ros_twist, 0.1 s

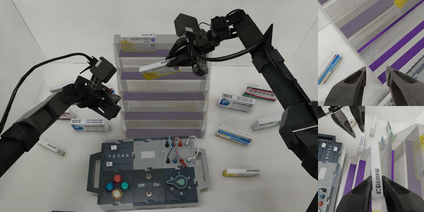R 452 -10 348, -2 77 -64, 98 15 15, 12. L 388 157 259, 55 -38 -74, -64 -77 -8, 26. Camera 14 7 862, 49 2 -87, 3 -100 0

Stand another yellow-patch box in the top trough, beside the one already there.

right_twist: {linear: {x: 0.077, y: -0.082, z: 0.071}, angular: {x: 0.27, y: 0.08, z: -0.03}}
right_gripper: {position: 0.007}
left_twist: {linear: {x: 0.044, y: -0.006, z: -0.003}, angular: {x: -0.10, y: 0.07, z: 0.65}}
left_gripper: {position: 0.027}
